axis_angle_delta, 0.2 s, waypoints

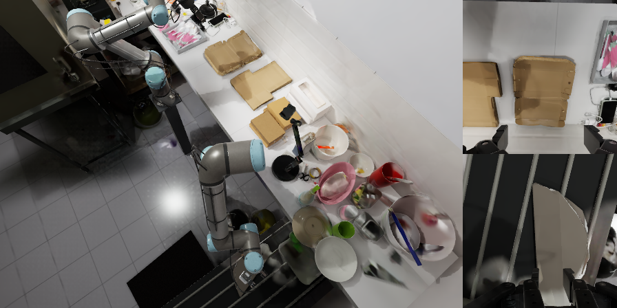R -107 -859 159, 3 -13 -99, -24 96 -13, 32. L 368 366 550, 44 0 -90, -1 100 -1, 88. Camera -171 -739 1518, 21 31 -93, 83 -56 0

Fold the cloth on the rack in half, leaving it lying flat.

right position: 2.2 -3.6 2.6; rotation: 0.96 0.23 0.18 7.7
